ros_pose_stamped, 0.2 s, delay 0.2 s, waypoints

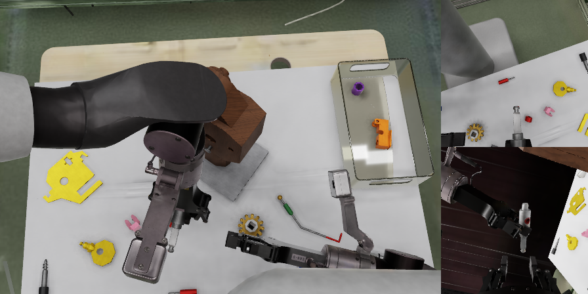R 212 36 220, 26 97 4, 27 -3 -96, 32. L 256 124 220, -24 9 -97, 27 96 2, 22. Camera 112 64 964, 32 -1 -95, -3 -100 0
right_pose: {position: {x: 0.2119, y: 0.0364, z: 0.2204}, orientation: {x: -0.693, y: -0.004, z: -0.191, w: 0.696}}
right_gripper: {position: 0.0322}
left_pose: {position: {x: 0.2561, y: 0.1243, z: 0.2201}, orientation: {x: -0.133, y: -0.983, z: -0.029, w: 0.126}}
left_gripper: {position: 0.0218}

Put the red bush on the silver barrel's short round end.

right_pose: {position: {x: 0.2119, y: 0.0359, z: 0.2201}, orientation: {x: -0.692, y: -0.003, z: -0.189, w: 0.697}}
right_gripper: {position: 0.0333}
left_pose: {position: {x: 0.2594, y: 0.0842, z: 0.2273}, orientation: {x: -0.130, y: -0.983, z: -0.031, w: 0.123}}
left_gripper: {position: 0.0000}
